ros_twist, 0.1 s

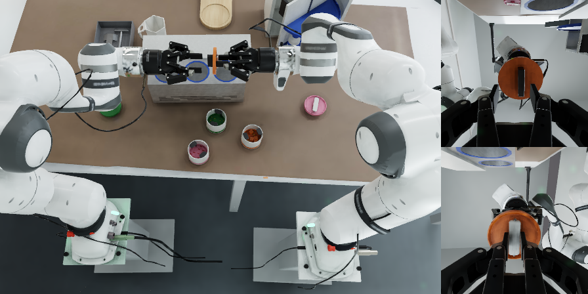R 429 1 250, -7 100 -1, -100 -7 0, 19. L 415 64 252, 4 -100 0, 100 4 0, 48. Camera -187 -27 1094, 37 1 -93, 6 -100 1

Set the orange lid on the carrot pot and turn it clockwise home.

right_twist: {linear: {x: 0.000, y: 0.000, z: 0.000}, angular: {x: 0.00, y: 0.00, z: 0.00}}
right_gripper: {position: 0.000}
left_twist: {linear: {x: 0.000, y: -0.024, z: -0.003}, angular: {x: -0.01, y: 0.02, z: -0.04}}
left_gripper: {position: 0.048}
